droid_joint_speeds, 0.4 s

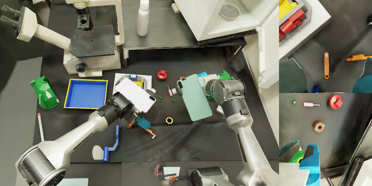R joints 1 71 -63 -2 54 33, 354 -313 170, 56 -7 -82, 81 25 53, 18. L joints -47 104 -82 4 55 135, 290 -54 44, 23 -25 -94, -76 -65 -1, 22. Camera -2 10 846, 45 -10 -89, -12 -99 5

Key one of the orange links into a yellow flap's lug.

[0.00, 0.00, 0.00, 0.00, 0.00, 0.00, 0.86, 0.01, 0.03, 0.07, -0.01, -0.10, 0.02, 0.84]
